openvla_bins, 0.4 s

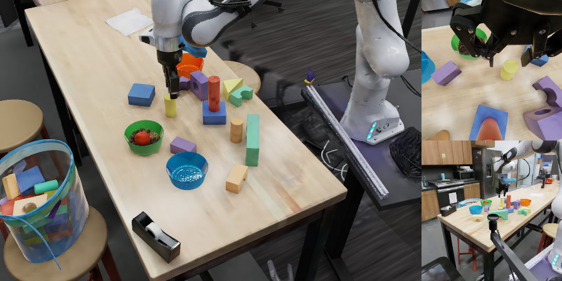R -124 -157 1448, -1 74 68, -27 -65 71, 63. Camera 986, 0 -73 -69

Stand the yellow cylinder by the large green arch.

125 131 136 128 128 128 183
